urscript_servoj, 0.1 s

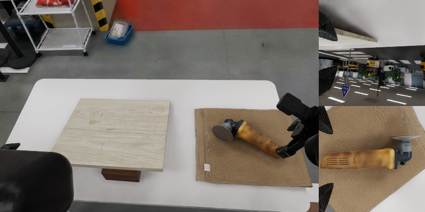R joints -10 -60 1 -82 10 25 75, 438 -551 114, 26 19 -95, 81 -57 10, 88. L joints 48 33 29 -112 128 32 -8, 350 347 155, 90 -38 -21, 22 -1 98, 50. Camera 17 -207 886, 59 10 -80, 7 -100 -7
servoj([-0.1791, -1.0550, 0.0158, -1.4239, 0.1730, 0.4353, 1.3137]) # right
rq_move(15) # right
servoj([0.8437, 0.5832, 0.5019, -1.9527, 2.2394, 0.5612, -0.1312]) # left
rq_move(119) # left

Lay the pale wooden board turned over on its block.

servoj([-0.1671, -1.0694, -0.0020, -1.4416, 0.1695, 0.4409, 1.3227]) # right
rq_move(16) # right
